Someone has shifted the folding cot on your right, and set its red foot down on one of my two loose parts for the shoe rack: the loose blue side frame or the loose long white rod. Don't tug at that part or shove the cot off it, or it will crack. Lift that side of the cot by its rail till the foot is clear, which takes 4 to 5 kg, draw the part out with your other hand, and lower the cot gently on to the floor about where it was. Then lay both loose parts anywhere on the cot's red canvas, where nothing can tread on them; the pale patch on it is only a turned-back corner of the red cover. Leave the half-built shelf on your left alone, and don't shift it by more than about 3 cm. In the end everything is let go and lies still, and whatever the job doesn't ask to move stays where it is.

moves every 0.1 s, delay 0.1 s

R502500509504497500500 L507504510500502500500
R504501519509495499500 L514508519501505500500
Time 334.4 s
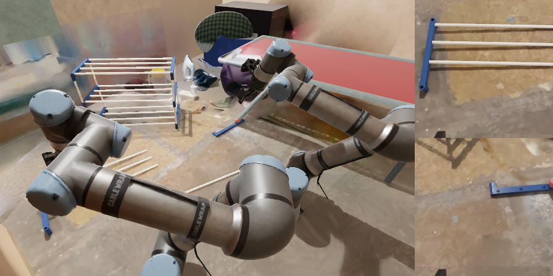C540 R544633480475589538581498559088 L394626371467587537579504561088

R509501535517491498500 L525514535501509500500
R513501547523487497500 L534519548501512499500
R523499557531485494500 L544524562502516499500
R532497564536484492500 L551529572502518499500
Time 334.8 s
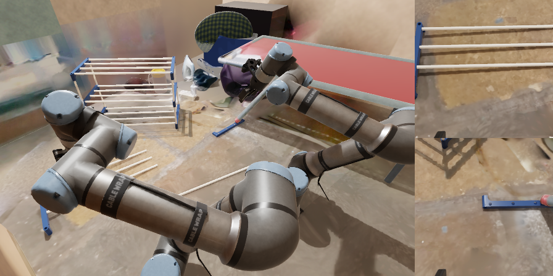C540 R545633487473584546577489563088 L399629378470587540583504556088

R545495564540485488500 L556532579502520499493
R555493561542486484500 L560533583502521499493
R566491552542489480500 L562534586502522499491
R574489544542492477500 L563535587502522499490
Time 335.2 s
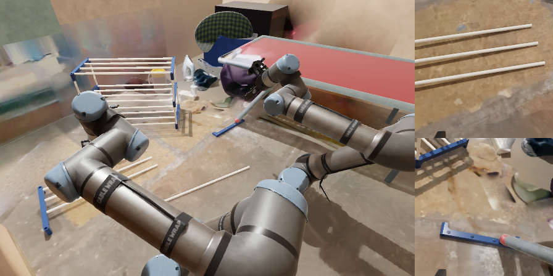C540 R554632502472569567566463565088 L412636396477586546591502542084

R582488533541496474500 L564535587502522499500
R587487523540499471500 L565535587502522499500
R593487510537502469500 L565535587502522499500
R596487500536505467500 L565536587502523499500
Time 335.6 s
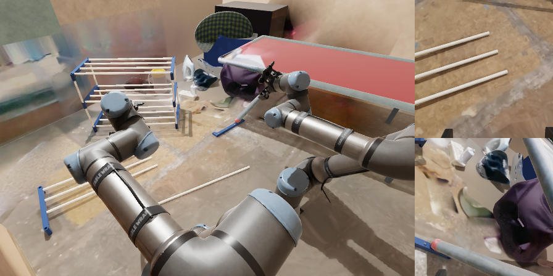C540 R572630512480547586552430550088 L427644417487585550597501524078

R599487487533508465500 L565536587502523499495
R600487478532511464500 L564534587503523499495
R595488469528513465500 L565534587503522499493
R589489463525515466500 L565534587503522499490
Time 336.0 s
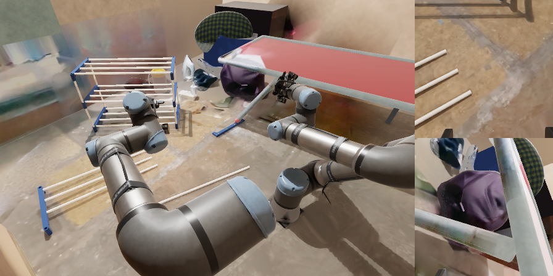C540 R596627510495524597530408524088 L442652438497585553600500505075

R576492463520514471500 L565534587503522499495
R564494465516513475500 L564534587503522499495
R544497474510509483500 L564534587502523499495
R528498483506506489500 L564535587502523499500
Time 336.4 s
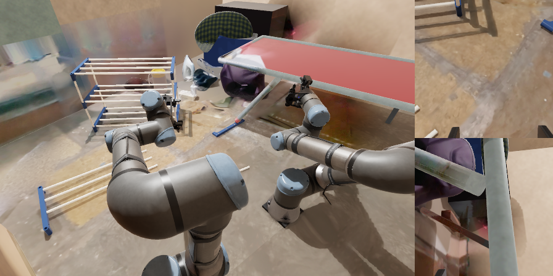C540 R614624502510505599507400504088 L457660458508583555599499487068

R515499490503503494500 L564535587502523499500
R508500495502502497500 L564535587502522499500
R504500498 L564536587503522499500
R502501499 L564537586503522499500
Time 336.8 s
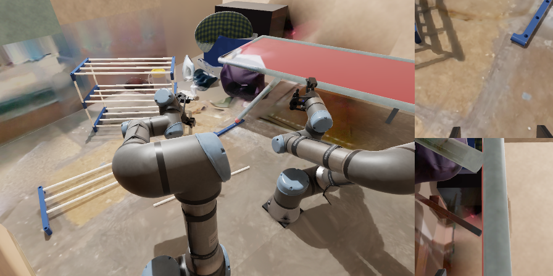C540 R620624499514500599500400500088 L472668479519582553595498469066

L564539586503522499494
L563540585503522499494
L562543584502522499493
L562546583502522499490
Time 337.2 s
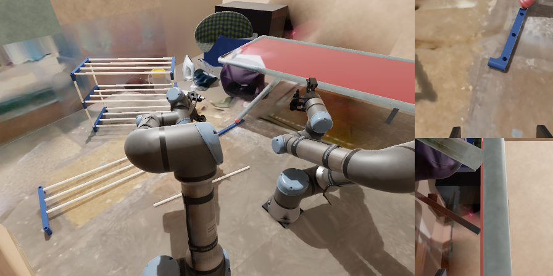C540 R620624498514500599500400500088 L487677500529581551588499452063

L560551580502521499500
L559556578502521499500
L554557571502519499500
L550557565502518499500
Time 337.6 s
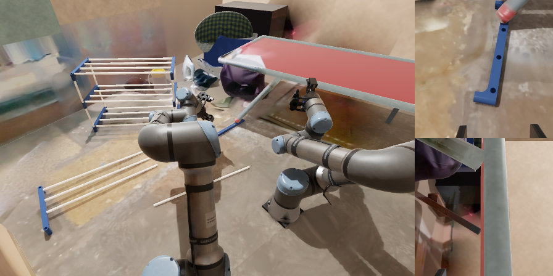C540 R620624498514500599500400500088 L501689519538580546578499437056

L542550555502515500500
L535544546501513500500
L525531531501509500500
L516520519500506500500
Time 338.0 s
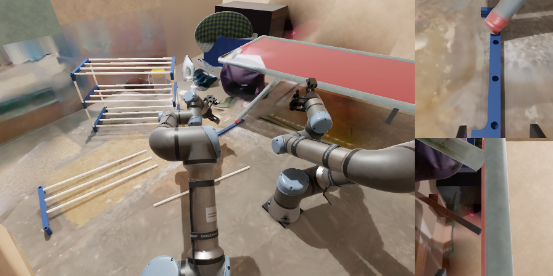C540 R620624499514500599500400500088 L512701533544579542569500428056

L509512510500503500500
L505506505
L503504502
L502502501
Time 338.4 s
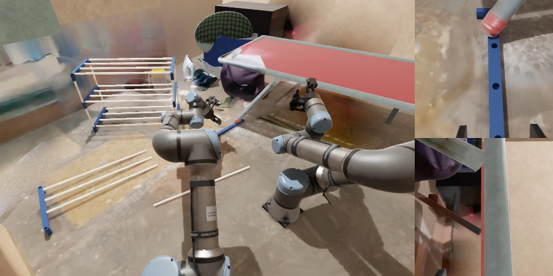C540 R620624499514500599500400500088 L514704537546579541566500425056

L501502500
L501501500
hold
hold
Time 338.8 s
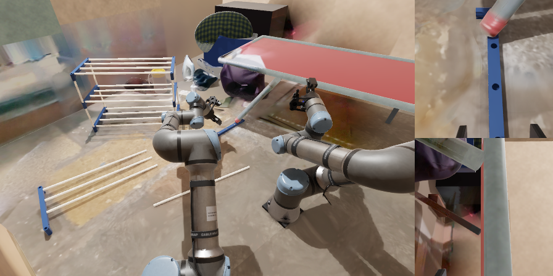C540 R620624498514500599500400500088 L515705537546579541566500425056

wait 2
R504499510500500500494 L502505502
R508499519500499500494 L505510504
R512499534499499500483 L510520508
R516499546499499500483 L514528511
R515500549499499500479 L517537513
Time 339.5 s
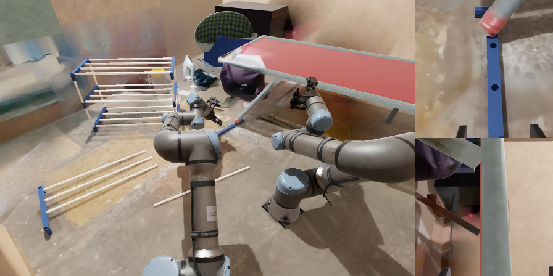C540 R621623502514500599500400500082 L516707538546579540566500425056

R513500549500499500480 L519544515
R510501542500500500485 L517548513500500500495
R507501535500500500485 L514549511500500500495
R504501524500500500482 L510544508500500500492
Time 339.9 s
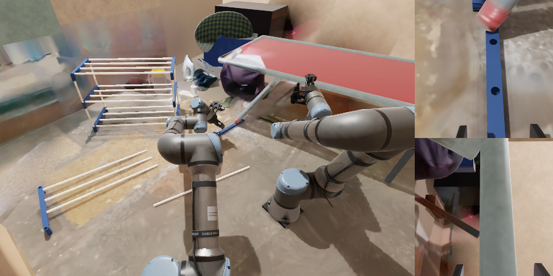C540 R625623513513500599500400500061 L520717541546579540566500425056

R502501515500500500483 L507538506500500500492
R501501508500500500482 L504527504
R500501504500500500483 L502518503
R500501502500500500491 L501512502
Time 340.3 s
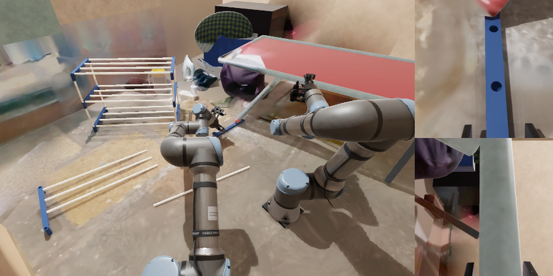C540 R625623518513500599500400500044 L522726543546579540566500425048

R500501501500500500491 L500507501
R500501501500500500492 L500505501
R500501501500500500492 L500504501
R500501500500500500491 L500504501
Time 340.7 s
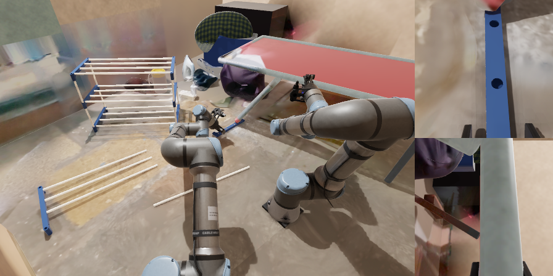C540 R625623518513500599500400500035 L523728543546579540566500425048

R500501500499500500491 L500504501
R500501500499500500484 L500503500
R500501500499500500484 L499503500
R500501500499500500466 L499503500
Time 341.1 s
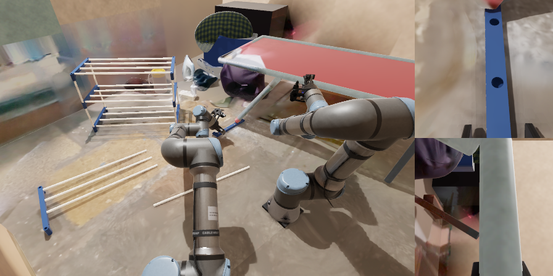C540 R625623518513499599500400500034 L523729543546579540566500425048

R500501500500500500466 L499504500
R500501500500500500466 L499504500
L499504500
L499503500
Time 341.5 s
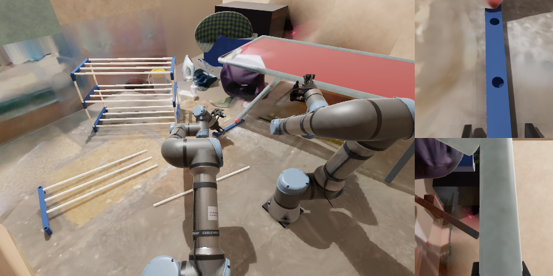C540 R625623518513500599500400500034 L523729543546579540566500425048

L499502500
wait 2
R500500499
R500499499
R500497500
R500496500
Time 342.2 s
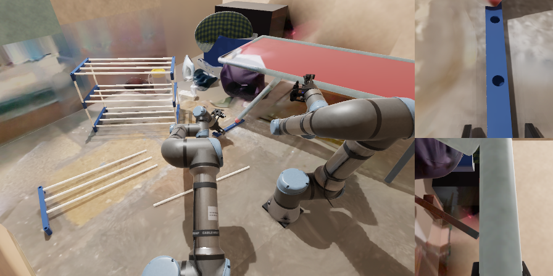C540 R625623518513499599500400499034 L523730543546579540566500425048

R500495500
R501493501
R501492502499500501490
R503489503
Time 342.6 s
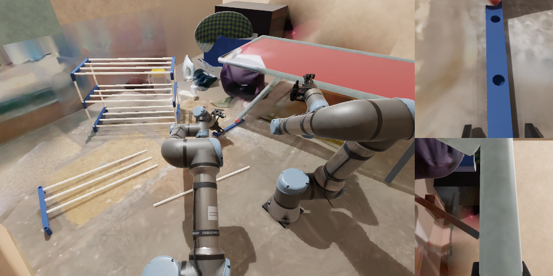C540 R625623519513501599500400501034 L523730543546579540566500425048

R504486503
R506482504500500502490
R500500500500500500490
hold
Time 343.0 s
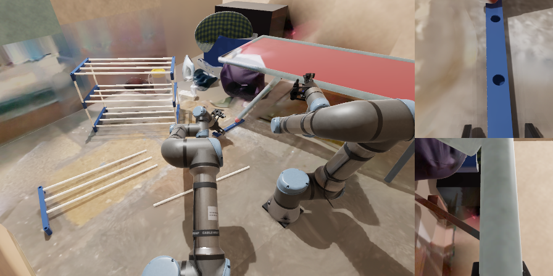C540 R626623519513502599500400502034 L523730543546579540566500425048

R499500498
R496501493
R494500490
R494498489
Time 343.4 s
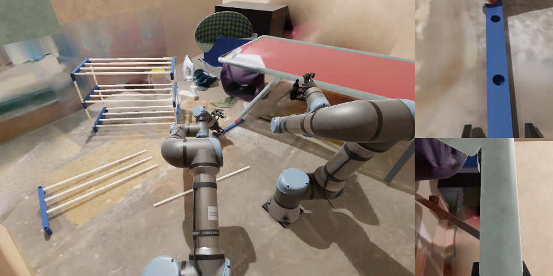C540 R625623519513503599500400503034 L523730543546579540566500425048

R494498491
R498496498
R499496499
R503495502
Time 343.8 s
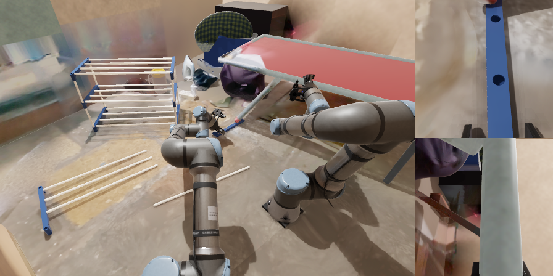C540 R625624518514503599500400503034 L523730543546579540566500425048

R507495506
R508495506
R508496505
R507498503
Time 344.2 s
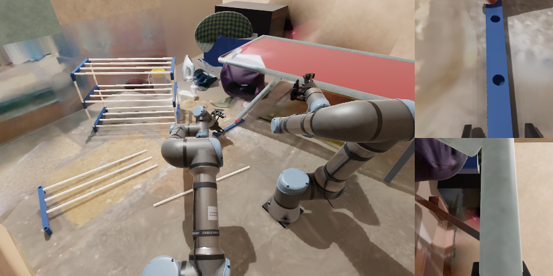C540 R625623519512502599500400502034 L523730543546579540566500425048

R505498501
R503498501
R503498500
R503498500
R503498500
R502497499
R502496499
R502495499
R502494499
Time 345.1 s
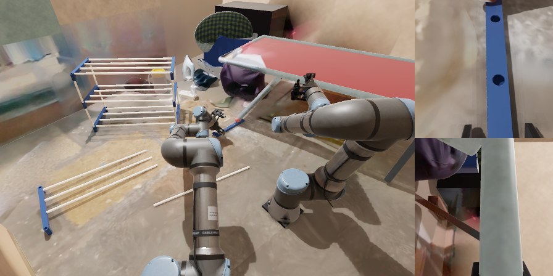C540 R626623520512502599500400502034 L523730543546579540566500425048

R502493500
R503492500
R503491501
R503490501500501501490
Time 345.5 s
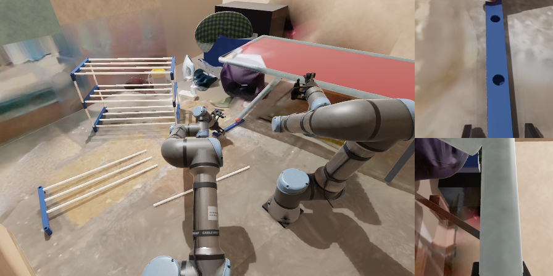C540 R627623520512503599500400503034 L523730543546579540566500425048

R504488501
R504487502
R505486502
R505485503500500501490
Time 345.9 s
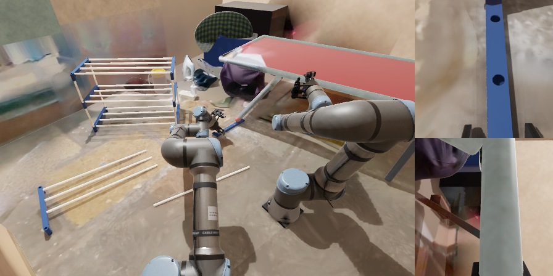C540 R627622521513504599501400504034 L523730543546579540566500425048

R505485503
R505485503
R505485503
R505485503500501501490
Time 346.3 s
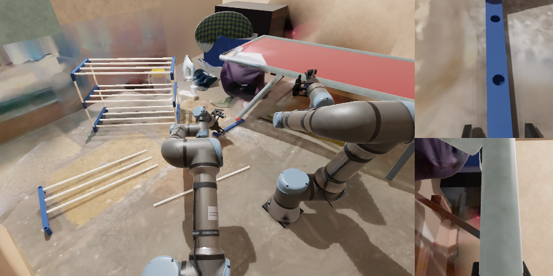C540 R628620522512505599501400505034 L523730543546579540566500425048

R505485502
R505485502
R504486502
R504487501501500501490
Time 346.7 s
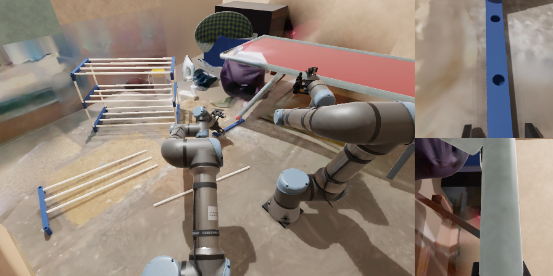C540 R629618523513506599502400506034 L523730543546579540566500425048

R504489500
R503490499
R503491499
R502491498
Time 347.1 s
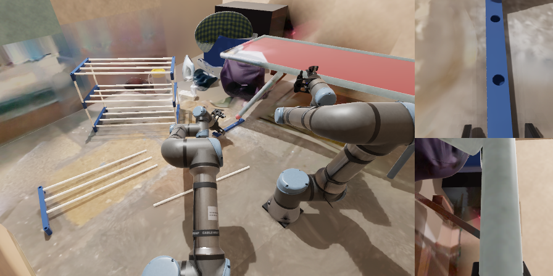C540 R629617524512507599502400507034 L523730543546579540566500425048

R502492498
R502492498
R502492498
R502492498
R502492498 L500500500500500500478
R502492498 L500499500500500500478
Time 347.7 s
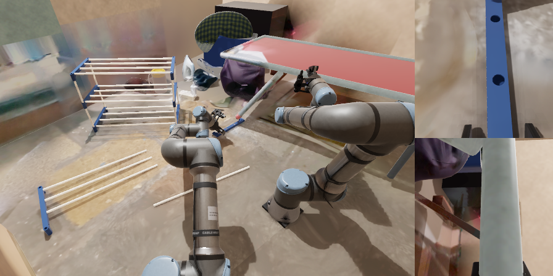C540 R629617524512507599502400507034 L523730543546579540566500425048

R502492498 L500499500500500500460
R502492498 L500499500500500500460
R502492498 L500499500500500500469
R502492498 L500499500500500500476
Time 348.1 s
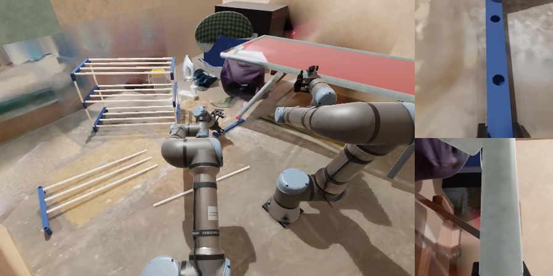C540 R629617524512507599502400507034 L523730543546579540566500425023

R502492498 L500497500500500500480
R502492498 L500495500500500500480
R502492498 L495494495500500500480
R502492498 L490494491
R502492498 L481495483
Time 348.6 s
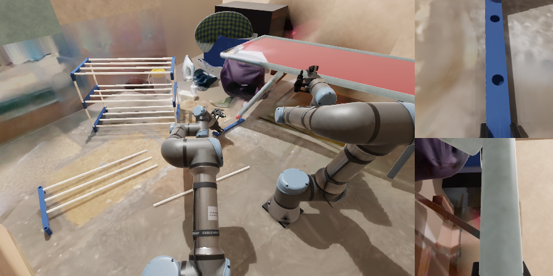C540 R629617524512507599502400507034 L522729543546579540566500425021

R502492498 L473497476
R502492498 L465498469
R502492498 L458499463
R502492498 L454500459
